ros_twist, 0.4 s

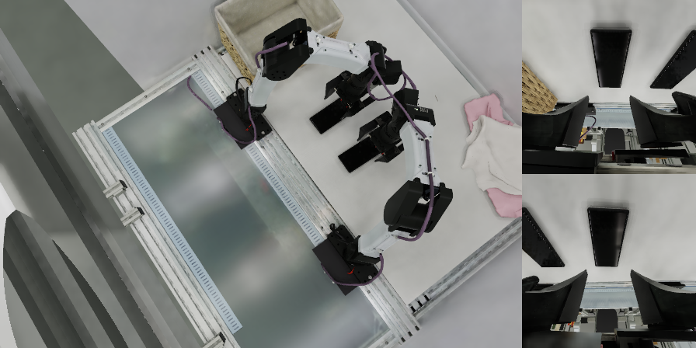R 244 -52 86, 4 -3 -100, 0 -100 3, 79. L 243 131 93, -3 0 -100, 0 -100 0, 80. Camera -190 -40 1043, 9 13 -99, 81 -58 0

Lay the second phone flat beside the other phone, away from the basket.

right_twist: {linear: {x: 0.000, y: 0.000, z: -0.002}, angular: {x: 0.00, y: 0.00, z: 0.00}}
right_gripper: {position: 0.080}
left_twist: {linear: {x: 0.001, y: 0.000, z: 0.002}, angular: {x: 0.00, y: 0.00, z: 0.00}}
left_gripper: {position: 0.080}
